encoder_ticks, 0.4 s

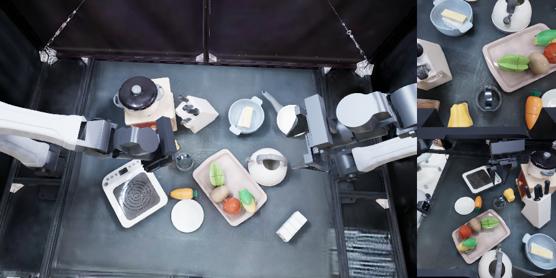R joints 4 57 79 -65 2 2, -24 -227 288, -5 74 -67, 100 7 1, 74. L joints -1 84 58 -24 -12 -12, 10 97 110, 18 -64 -75, -97 -25 -2, 41. Camera -236 -22 917, 35 -1 -94, 1 -100 1
2093,2699,2952,1313,2076,2070,74,2041,3002,2707,1773,1914,1908,41

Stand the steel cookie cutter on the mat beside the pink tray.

2093,2699,2952,1313,2076,2070,74,2030,2978,2719,1759,1893,1888,41
